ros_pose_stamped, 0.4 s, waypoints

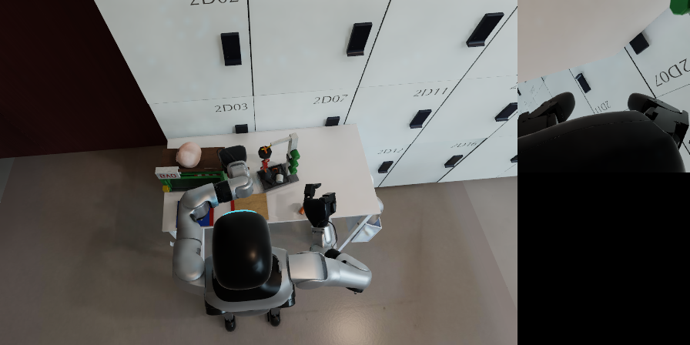R 275 -259 129, 76 -53 -39, 65 57 50, 57, tips -18 50 129, -19 117 126, -50 44 58. L 375 9 155, 1 -12 -99, 100 -2 1, 43, tips 11 57 124, 13 108 131, 46 41 54. Camera -126 -34 1085, 46 -1 -89, -7 -100 -2
right_pose: {position: {x: 0.2748, y: -0.2591, z: 0.1289}, orientation: {x: 0.466, y: 0.690, z: -0.008, w: 0.553}}
right_gripper: {position: 0.0565}
right_thumb: {thumb_x: -0.0179, thumb_y: 0.0504, thumb_z: 0.1288}
right_index: {index_x: -0.0194, index_y: 0.1165, index_z: 0.1263}
right_middle: {middle_x: -0.0502, middle_y: 0.0441, middle_z: 0.0584}
left_pose: {position: {x: 0.3746, y: 0.0091, z: 0.1552}, orientation: {x: 0.712, y: 0.700, z: -0.040, w: 0.048}}
left_gripper: {position: 0.0426}
left_thumb: {thumb_x: 0.0114, thumb_y: 0.0574, thumb_z: 0.1244}
left_index: {index_x: 0.0129, index_y: 0.1081, index_z: 0.1313}
left_middle: {middle_x: 0.0460, middle_y: 0.0406, middle_z: 0.0543}

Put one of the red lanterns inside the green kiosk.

right_pose: {position: {x: 0.2750, y: -0.2594, z: 0.1290}, orientation: {x: 0.466, y: 0.690, z: -0.007, w: 0.554}}
right_gripper: {position: 0.0626}
right_thumb: {thumb_x: -0.0178, thumb_y: 0.0506, thumb_z: 0.1288}
right_index: {index_x: -0.0192, index_y: 0.1157, index_z: 0.1263}
left_pose: {position: {x: 0.3749, y: 0.0064, z: 0.1469}, orientation: {x: 0.715, y: 0.697, z: -0.039, w: 0.049}}
left_gripper: {position: 0.0000}
left_thumb: {thumb_x: 0.0101, thumb_y: 0.0624, thumb_z: 0.1237}
left_index: {index_x: 0.0119, index_y: 0.1042, index_z: 0.1305}
